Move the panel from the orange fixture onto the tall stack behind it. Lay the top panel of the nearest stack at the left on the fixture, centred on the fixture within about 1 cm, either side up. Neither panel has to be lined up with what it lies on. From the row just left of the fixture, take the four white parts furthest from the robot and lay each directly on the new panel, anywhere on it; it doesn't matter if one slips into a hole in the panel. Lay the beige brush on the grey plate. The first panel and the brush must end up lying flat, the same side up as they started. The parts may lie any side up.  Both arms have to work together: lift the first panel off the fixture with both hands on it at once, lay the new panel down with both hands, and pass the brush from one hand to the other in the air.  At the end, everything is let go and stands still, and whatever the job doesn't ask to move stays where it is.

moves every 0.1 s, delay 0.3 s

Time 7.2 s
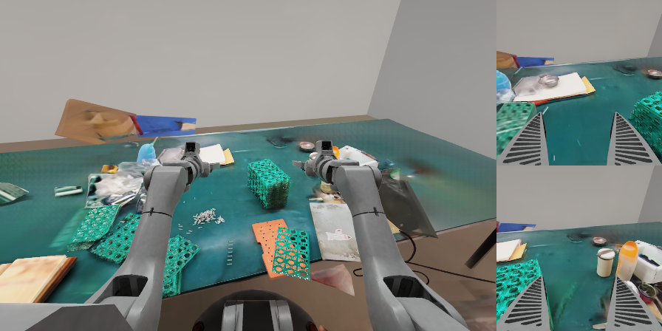C530 R565609439501541591600500498119e552593281 L451611439500542591600501499119e438593282 E500530

B522501500
B517501500
B512501500
B507501500
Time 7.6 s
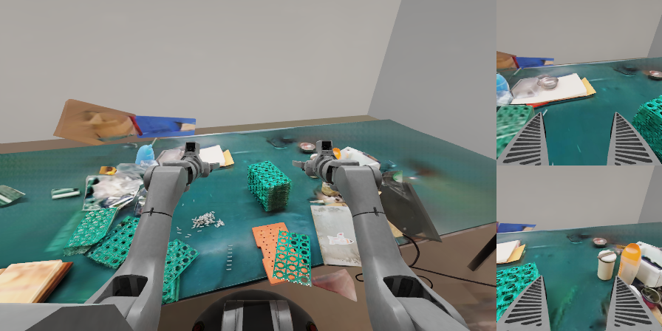C530 R565607442501541591600500498119e552591284 L451610442500542591600501499119e438591285 E500530

hold
hold
hold
hold
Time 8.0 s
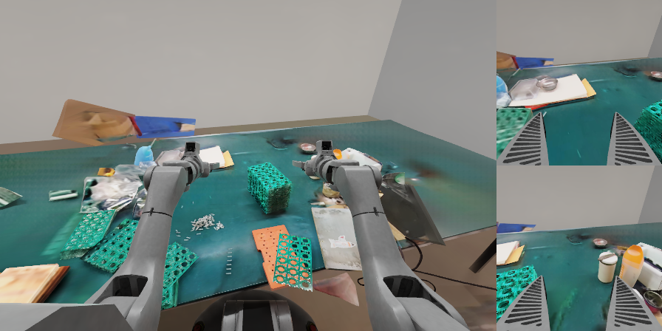C530 R565607442501541591600500499119e554591284 L451610441500542591600501500119e439591284 E500530

R498503492499496500495 L508503493500505501495
R496507483499493499495 L515507486499510501495
R497513474498490498489 L520511479498513502489
R495517470497489498492 L522513475498515503492
R498513478498492498500 L515510481499511502500
R498513478498492499492 L514510481499511502492
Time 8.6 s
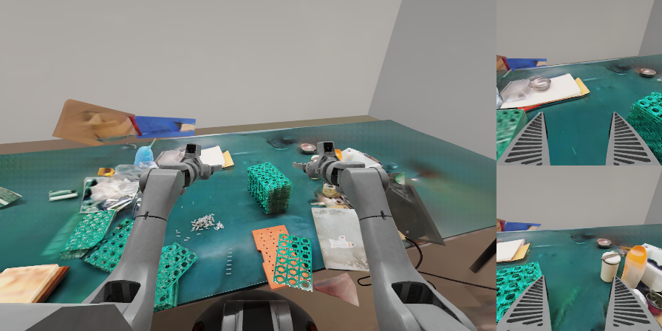C530 R564608438495541591600500506112e557593282 L456611438508543590600502490112e436591282 E500530

R496513473498490499491 L524510478499514502491
R499511477498492498500 L517508482499511502500
R498511477498491498492 L517508482499512502492
R496512473498489498492 L524509478499515502492
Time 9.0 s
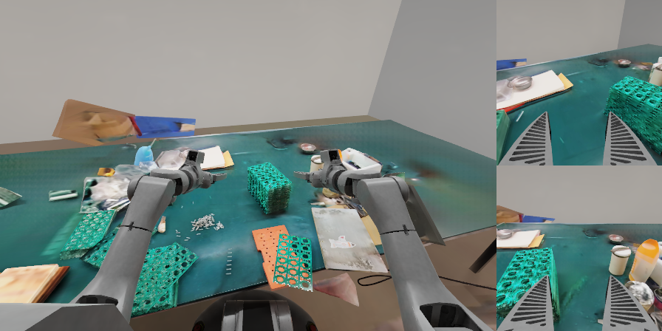C530 R562613429483544588598498520099e566596275 L464615430523545586596504472099e428591277 E500530

R499511478499492498500 L517508482499511502500
R498512477498491499491 L517508481499511502491
R495512473498489499491 L524510477499515502491
R498510478498492498500 L518508482499512502500
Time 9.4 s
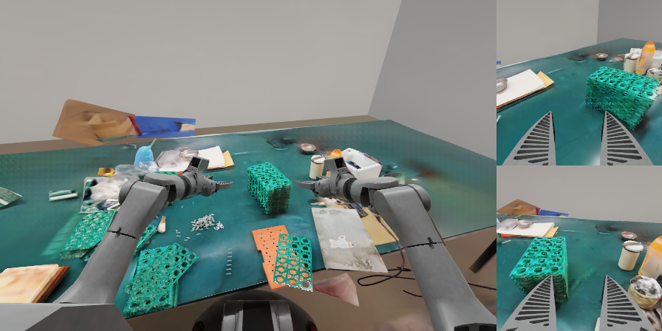C530 R560617420473547584594496533088e575598269 L472619422537548580589506455088e420589275 E500530

R496511477498491498492 L516510482498512502492
R494512472498489499492 L523510478498515501492
R498511477499492499500 L516506484499511501500
R497512477498491498492 L516507484500511502492
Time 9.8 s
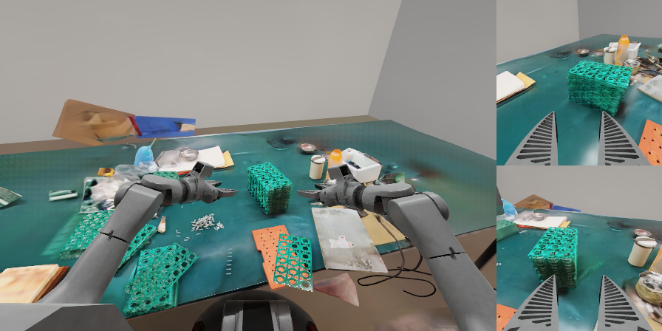C530 R558621411463549579589496545076e583597264 L481623414549550571580507440076e415587274 E500530

R495513473498489498491 L523509479499514502492
R499511478498492499500 L516507484499511502500
R498512476498491499492 L516505485500512502491
R495513472498489498491 L522508479499515502491
